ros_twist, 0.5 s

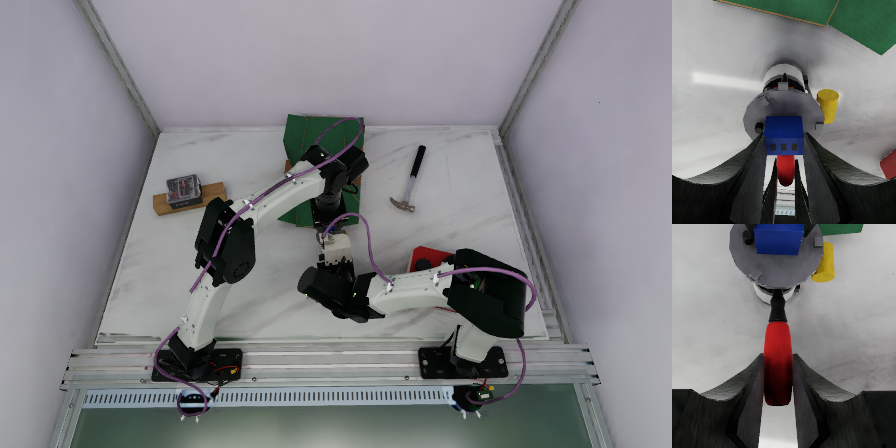R 220 -14 71, 85 11 -51, 15 -99 5, 23. L 314 2 112, 21 4 -98, 16 -99 0, 30. Camera -184 -6 960, 51 -1 -86, -1 -100 0

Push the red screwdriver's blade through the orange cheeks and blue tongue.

right_twist: {linear: {x: 0.007, y: 0.002, z: -0.001}, angular: {x: 0.00, y: 0.00, z: 0.00}}
right_gripper: {position: 0.000}
left_twist: {linear: {x: 0.000, y: 0.000, z: 0.000}, angular: {x: 0.01, y: 0.00, z: 0.00}}
left_gripper: {position: 0.000}
